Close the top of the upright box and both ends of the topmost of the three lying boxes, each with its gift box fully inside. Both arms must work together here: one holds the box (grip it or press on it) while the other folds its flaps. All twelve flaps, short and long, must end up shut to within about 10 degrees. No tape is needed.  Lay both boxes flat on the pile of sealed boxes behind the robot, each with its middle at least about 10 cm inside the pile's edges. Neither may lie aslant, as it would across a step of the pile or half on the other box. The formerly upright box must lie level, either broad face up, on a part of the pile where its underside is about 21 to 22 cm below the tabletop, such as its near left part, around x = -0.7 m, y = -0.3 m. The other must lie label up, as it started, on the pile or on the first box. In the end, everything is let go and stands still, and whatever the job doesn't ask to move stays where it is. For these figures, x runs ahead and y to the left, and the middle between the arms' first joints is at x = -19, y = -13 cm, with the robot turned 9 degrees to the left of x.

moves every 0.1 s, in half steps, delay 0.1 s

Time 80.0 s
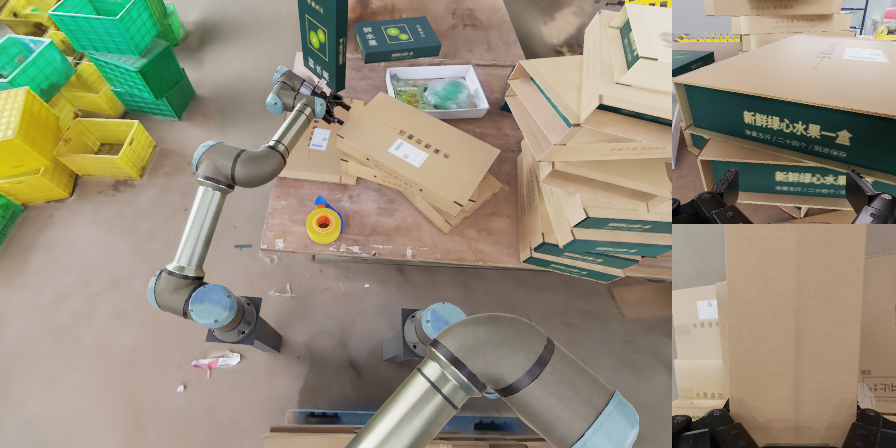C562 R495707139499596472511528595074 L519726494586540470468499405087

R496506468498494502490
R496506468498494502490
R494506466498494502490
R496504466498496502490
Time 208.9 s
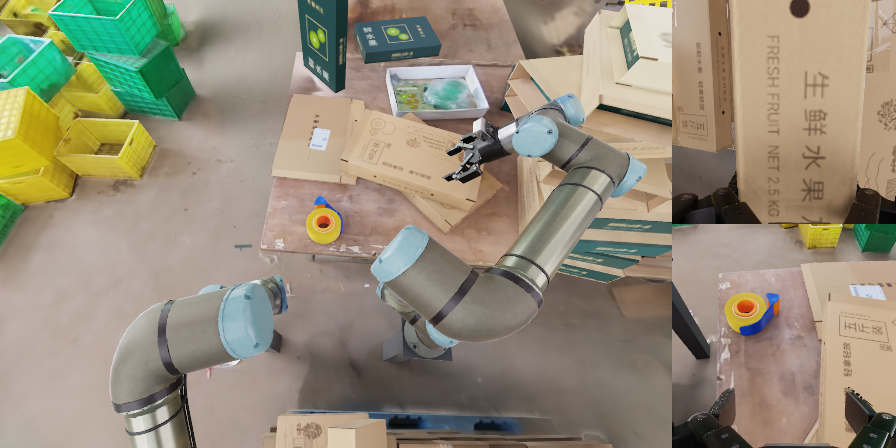C562 R584677389443581518524496597088 L509736165542591507409542502073

L470508502498500492490
L470508502498500492490
L480504501
L480506503500500494490
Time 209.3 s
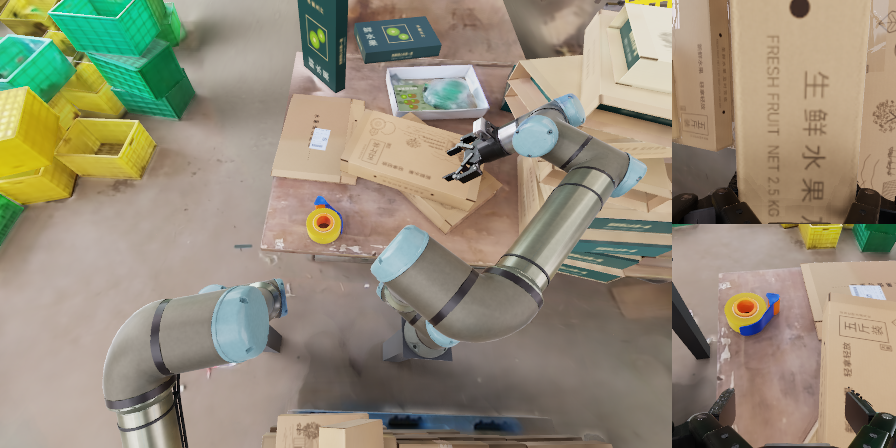C562 R584677389443581518524496597088 L504738165546589507411546501073

L478506503500500492490
L470510502501500490490
L472508502501500490490
L472508502501500490490
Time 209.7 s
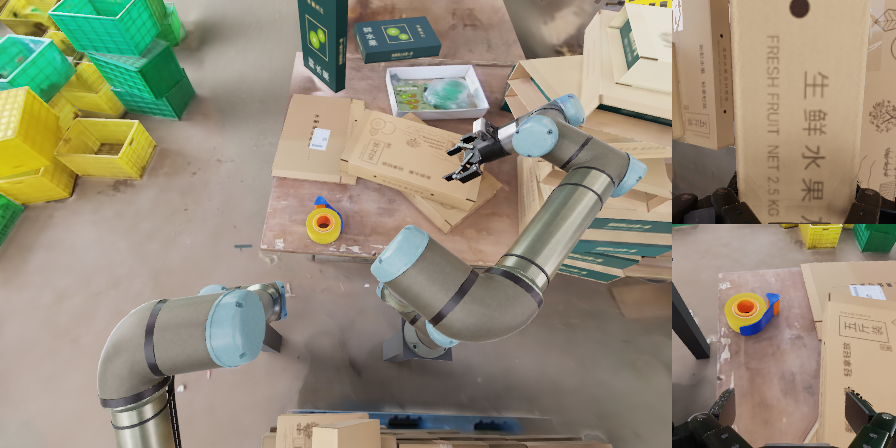C562 R584677389443581518524496597088 L499740165550586507413550502073

L472508502501500490490
L472510502499500490490
L472510502499500490490
L482506503500500494490
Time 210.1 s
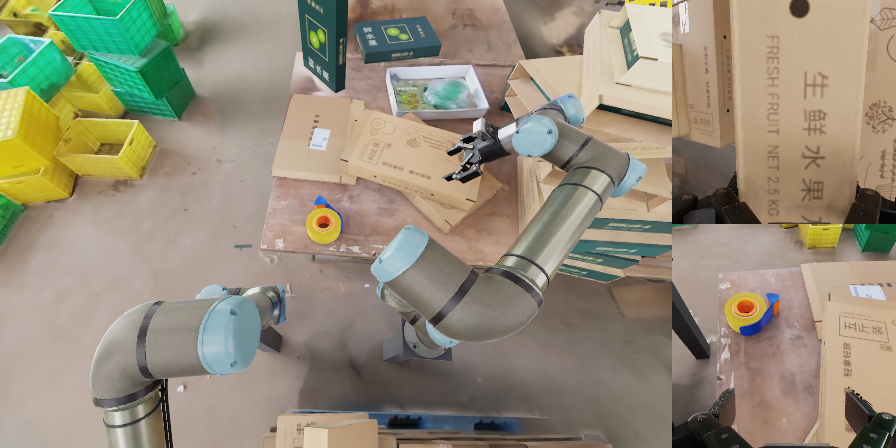C562 R584677389443581518524496597088 L494742165555583507417555502073

L480506503500500494490
L480510505500500492490
L472514502501500488490
L474514502499500488490
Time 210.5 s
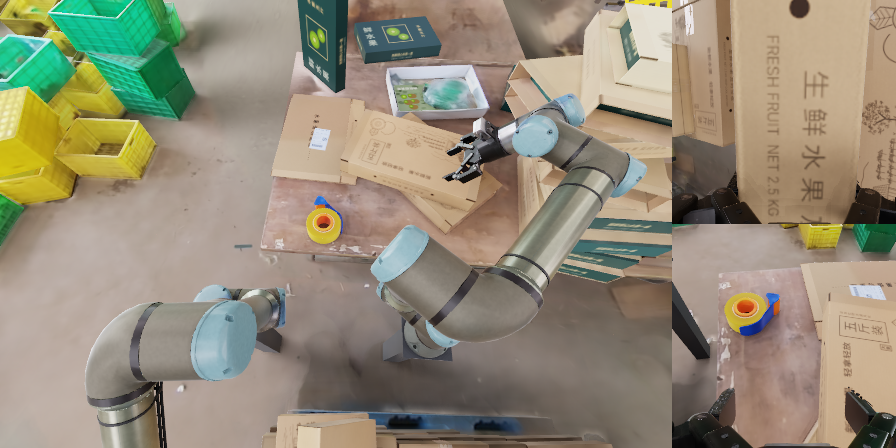C562 R584677389443581518524496597088 L490743165559580507419559502073

L482510503500500492490
L482512505500500492490
L480512503501498490490
L472516502501500488490
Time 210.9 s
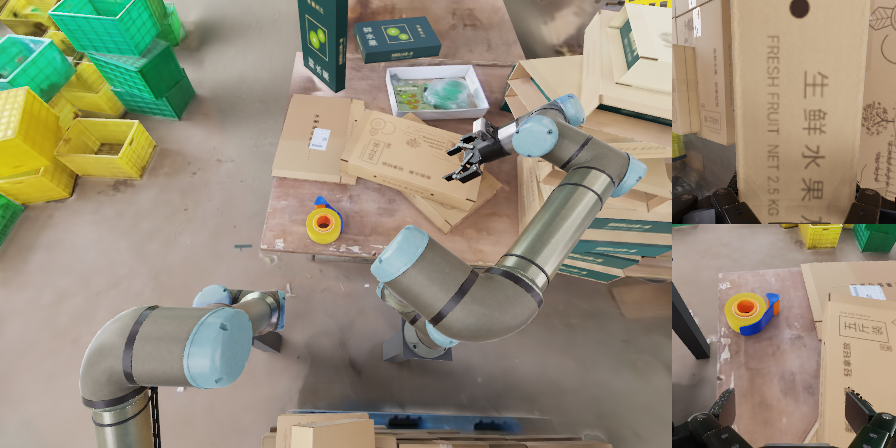C562 R584677389443581518524496597088 L486745165564577506423564501073

L474516504501500488490
L482512505502500492490
L484514505502500492490
L484518505503500490490
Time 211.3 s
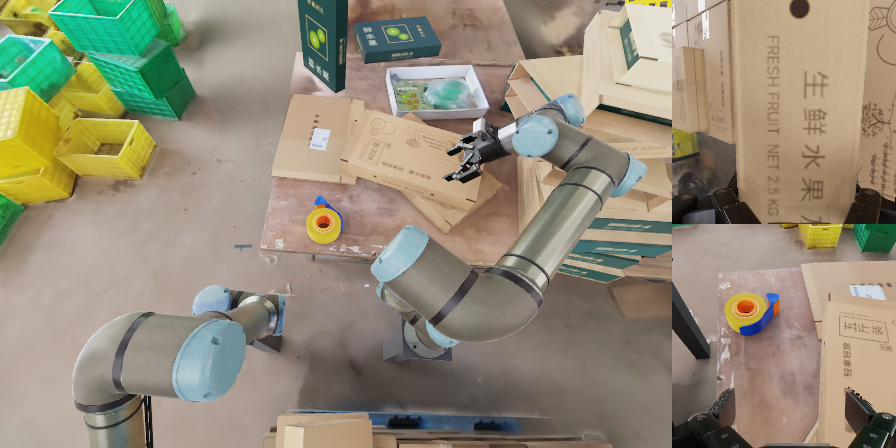C562 R584677389443581518524496597088 L481747165568573507427568501073

L476520503501500486490
L478520505501500486490
L478520505501500488490
L478520505501500488490
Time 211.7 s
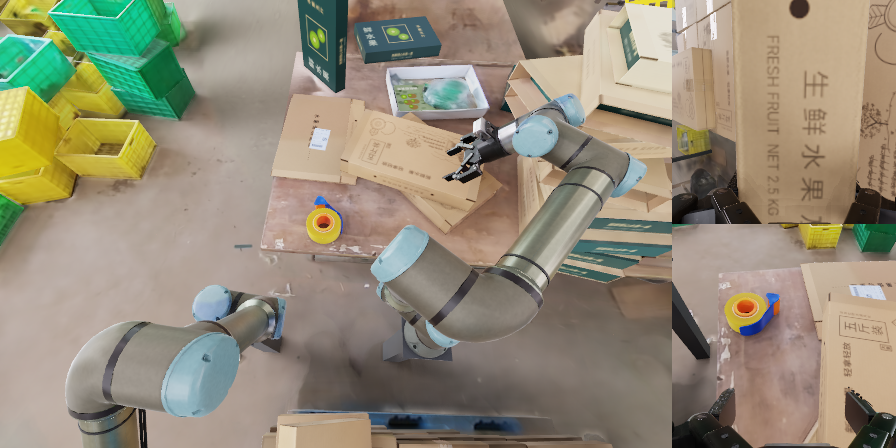C562 R584677389443581518524496597088 L477751165574567507432574501073

L478522505501500486490
L478520505503500488490
L480522505503500488490
L482522505503500486490
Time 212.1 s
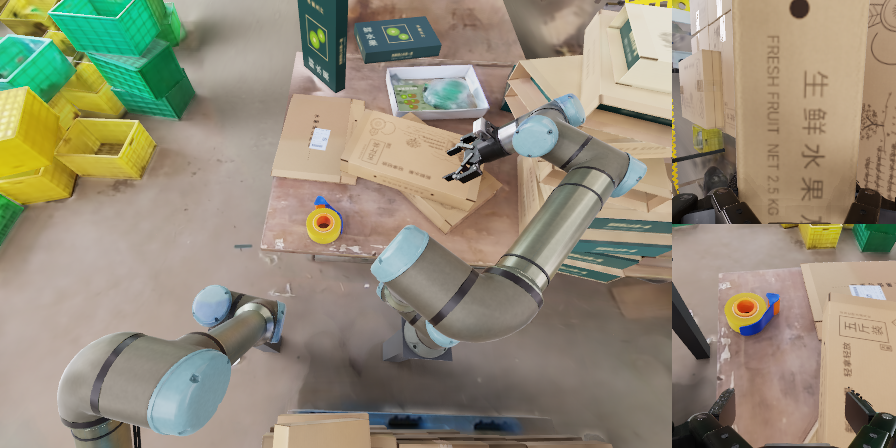C562 R584677389443581518524496597088 L472754165579561507439579501073

L480526505501500486490
L484522505501500488490
L484522505501500488490
L482524505503500486490
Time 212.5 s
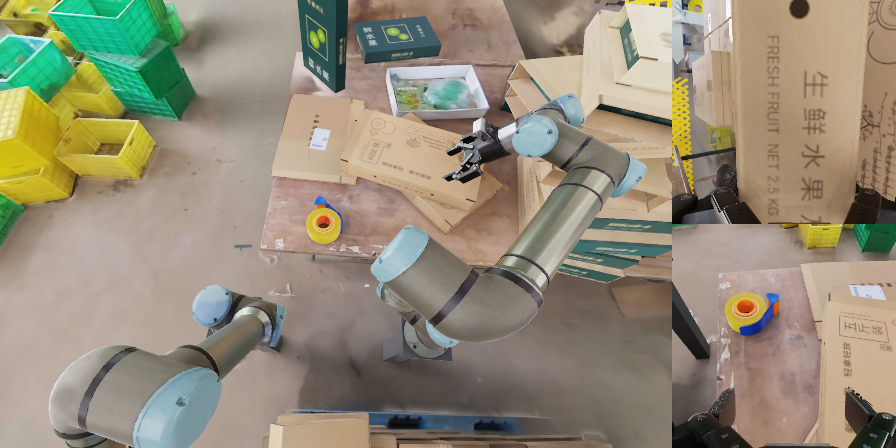C562 R584677389443581518524496597088 L469758165583555506444583500073

L480526505503500486490
L484524505503500488490
L484524505501500488490
L484526505501500486490
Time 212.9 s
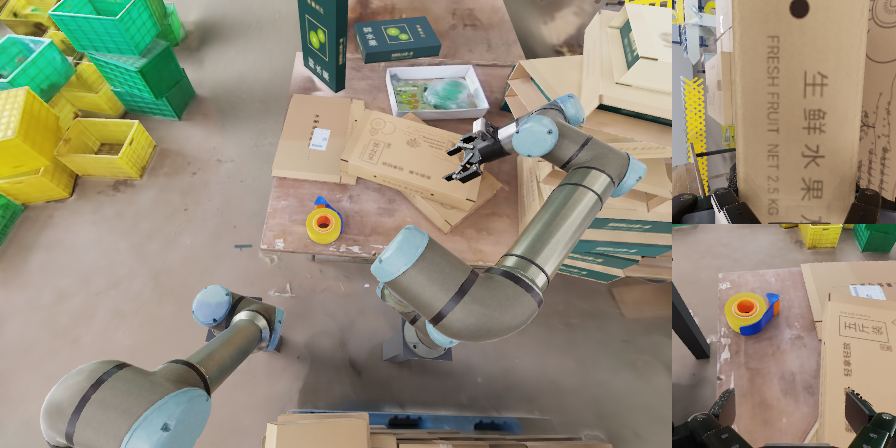C562 R584677389443581518524496597088 L465762165587549506451587500073

L484528505503500486490
L488526503503500488490
L488526503503500488490
L486526505501500486490
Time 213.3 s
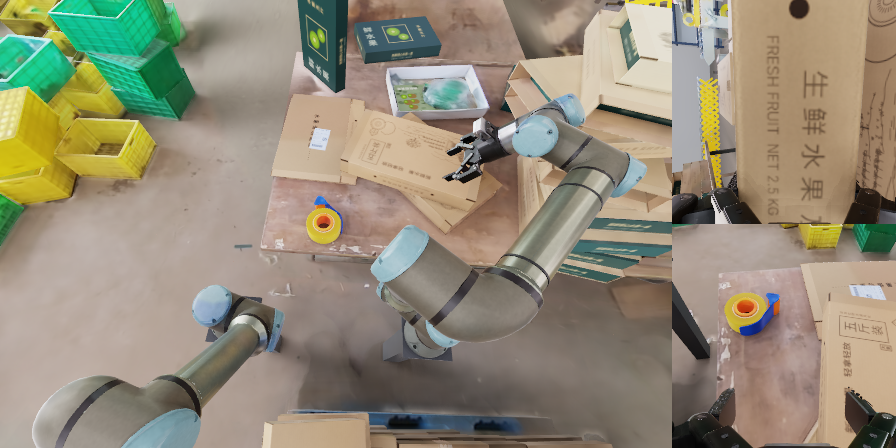C562 R584677389443581518524496597088 L462766165591542506458591501073

L484528505501500486490
L486524505501500488490
L488526503503500488490
L488528505503500486490
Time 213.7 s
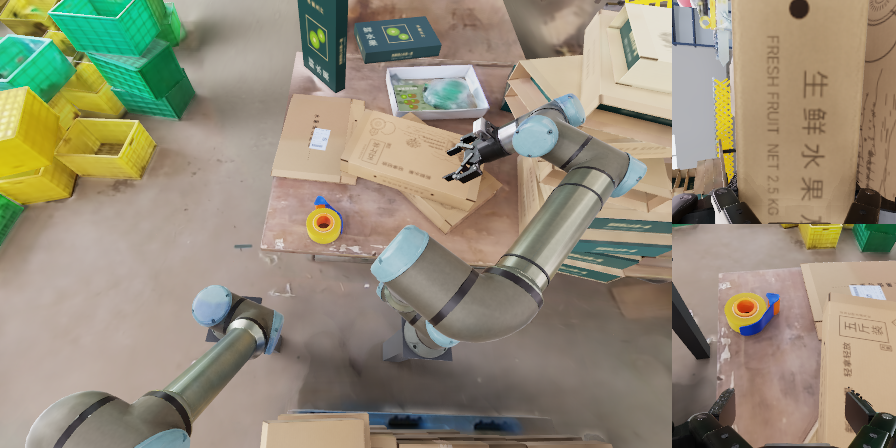C562 R584677389443581518524496597088 L459770165594534506466594500073

L488530505503500486490
L492526506503500488490
L492526506503500488490
L490528505503500486490
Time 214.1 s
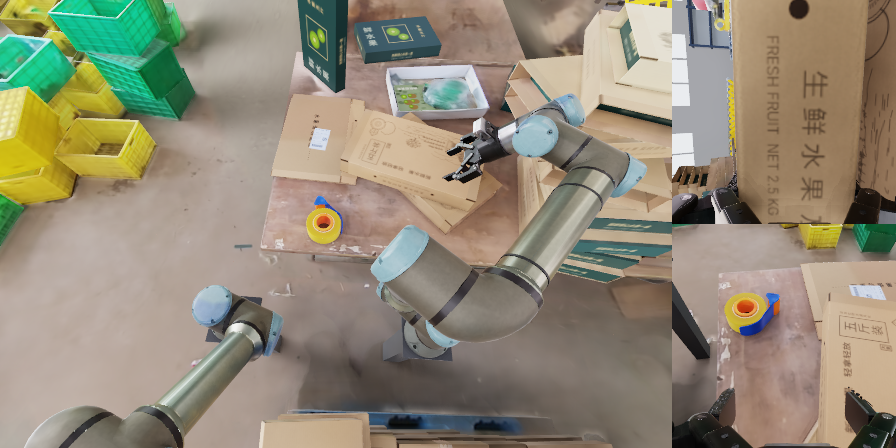C562 R584677389443581518524496597088 L457775165596527506473596500073

L488532505501500486490
L490528505501500488490
L492526506501500488490
L494526506503498488490
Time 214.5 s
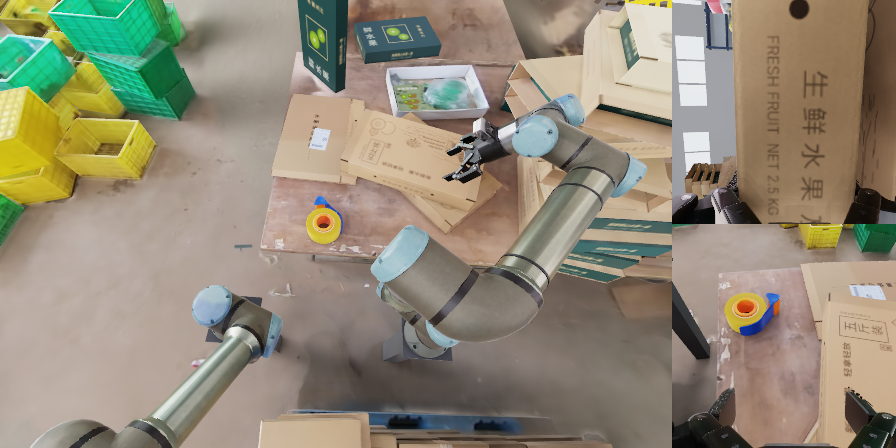C562 R584677389443581518524496597088 L455780165598519506481598500073

L494528506503498488490
L496526506503498488490
L498520508503500490490
L500518508502500492490
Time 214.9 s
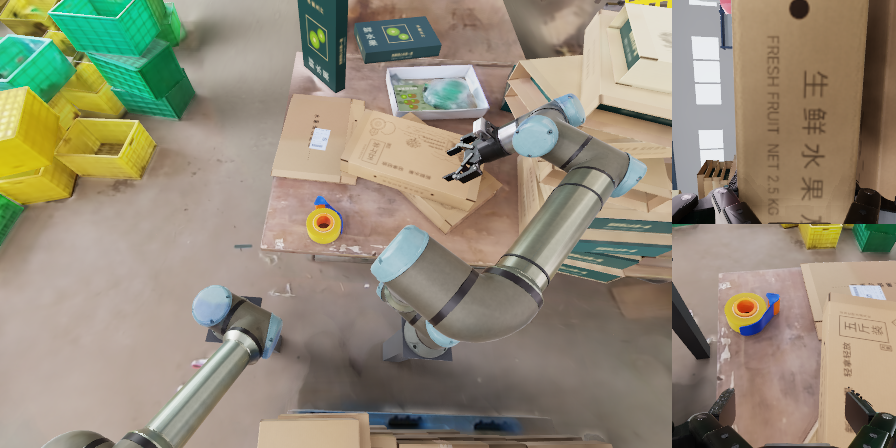C562 R584677389443581518524496597088 L453785164599512506488599500073

L500516508502500492490
L498518506502498492490
L498516506502498492490
L498514506502498494490
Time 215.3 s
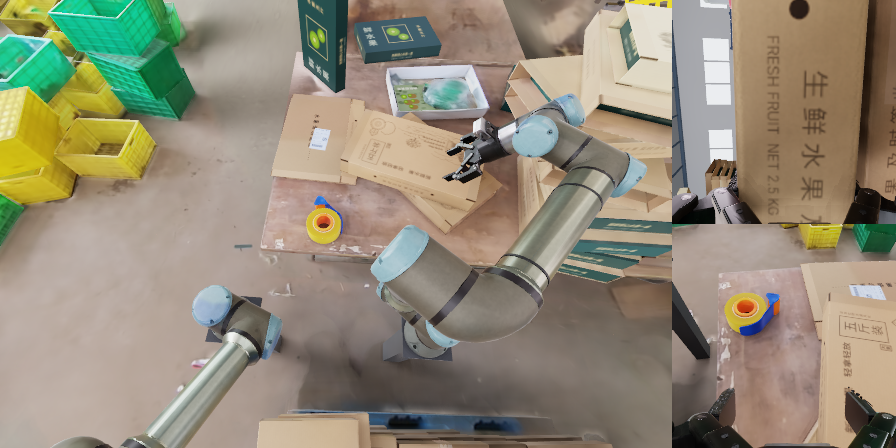C562 R584677389443581518524496597088 L453788164599508506492600500073

L498512508502500494490
L498512508502500494490
L500510508502500494490
L500508506
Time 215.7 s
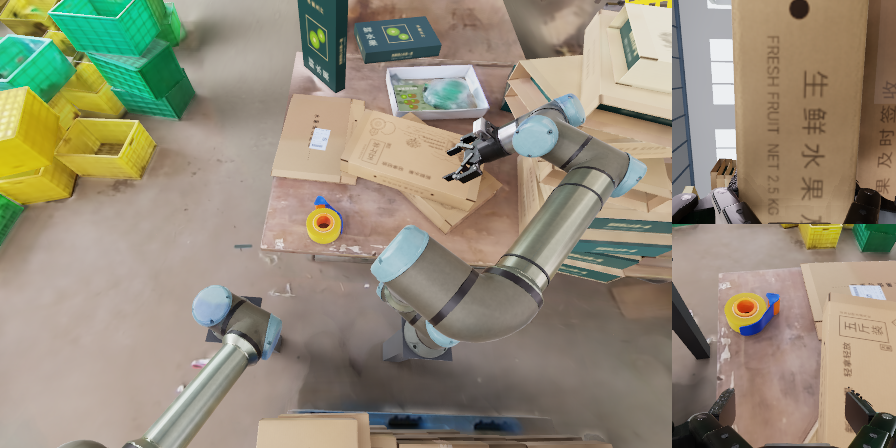C562 R584677389443580518524496597088 L452790165600505506495600500073

L502506506502498496490
L502508506
L502508506502498494490
L502506508
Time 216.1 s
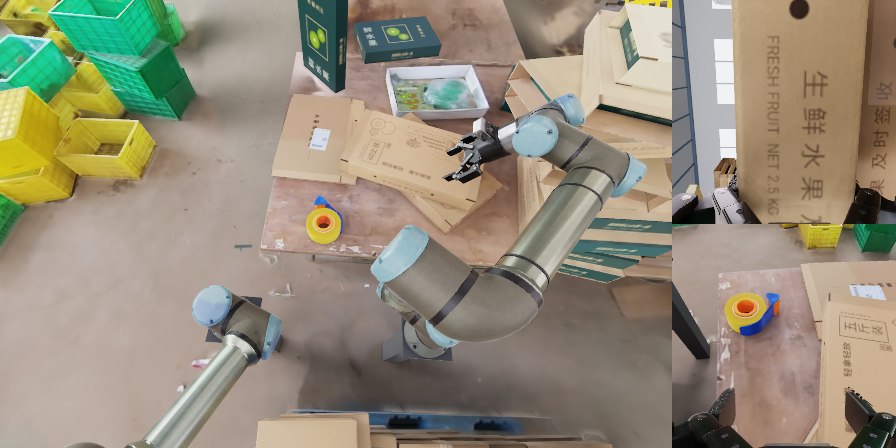C562 R584677389443580518524496597088 L452791164600503506497600500073

L502506508
L502504508
L502506508502500496490
L502506508
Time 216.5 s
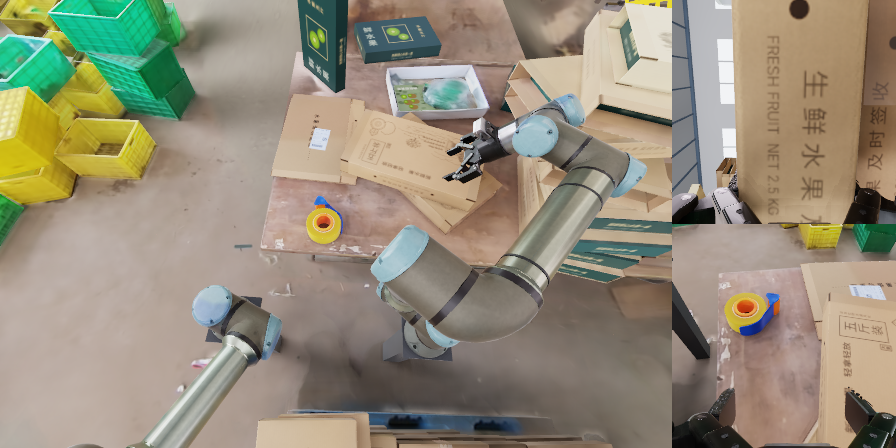C562 R584677389443580518524496597088 L451792164600502506498600500073

L502506508
L502504506502498496490
L502506506
L502506508
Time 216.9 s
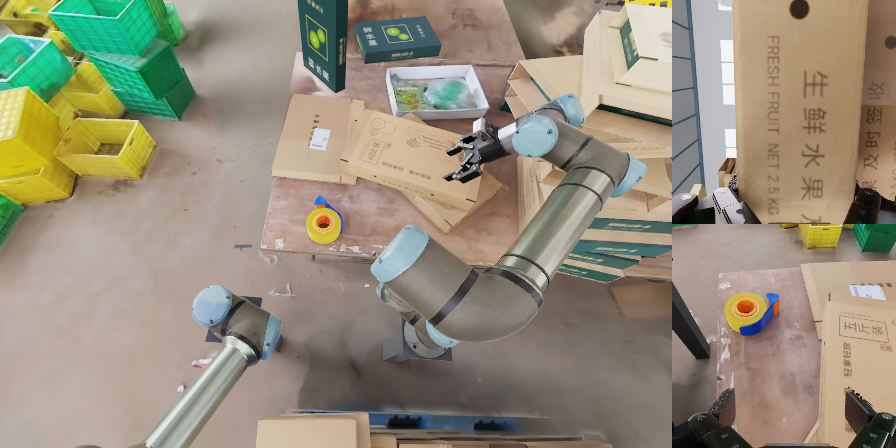C562 R584677389443580518524496597088 L451793164600500506500600500073

L502506508502498496490
L502506508
L502504508
L504500508
